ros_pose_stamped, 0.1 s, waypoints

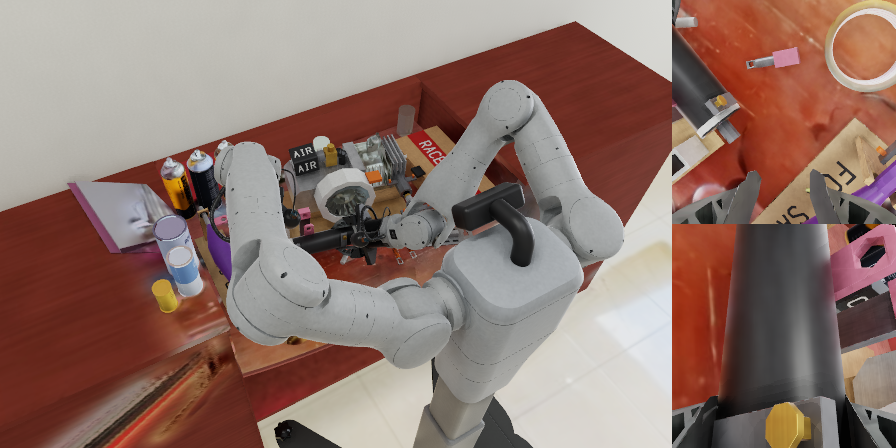R 413 112 91, 66 52 -55, 70 -14 70, 48. L 361 288 248, 14 -16 -98, -62 76 -21, 29. Camera -363 525 1178, 57 -31 -76, -48 -88 0
right_pose: {position: {x: 0.4130, y: 0.1116, z: 0.0909}, orientation: {x: 0.592, y: 0.649, z: 0.470, w: 0.078}}
right_gripper: {position: 0.0481}
left_pose: {position: {x: 0.3608, y: 0.2878, z: 0.2477}, orientation: {x: -0.334, y: 0.937, z: -0.096, w: 0.038}}
left_gripper: {position: 0.0286}

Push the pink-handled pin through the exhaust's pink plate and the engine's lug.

right_pose: {position: {x: 0.4192, y: 0.1105, z: 0.0929}, orientation: {x: 0.593, y: 0.644, z: 0.476, w: 0.084}}
right_gripper: {position: 0.0048}
left_pose: {position: {x: 0.3608, y: 0.2886, z: 0.2476}, orientation: {x: -0.336, y: 0.936, z: -0.097, w: 0.039}}
left_gripper: {position: 0.0294}
